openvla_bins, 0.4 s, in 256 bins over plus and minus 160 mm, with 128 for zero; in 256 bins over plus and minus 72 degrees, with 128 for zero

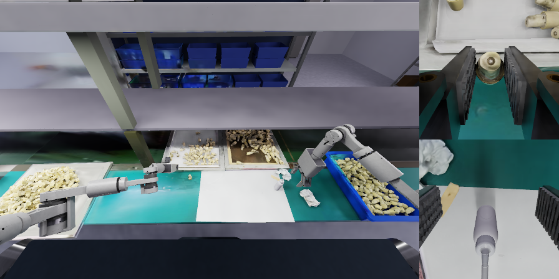R 461 211 761, 1 69 72, 2 72 -69, 68. L -224 165 861, 1 15 99, 100 1 -1, 21. Base. Camera 818, 0 -69 -73

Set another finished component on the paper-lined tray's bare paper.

128 128 128 128 128 128 221 126 101 155 128 128 128 48 128 128 128
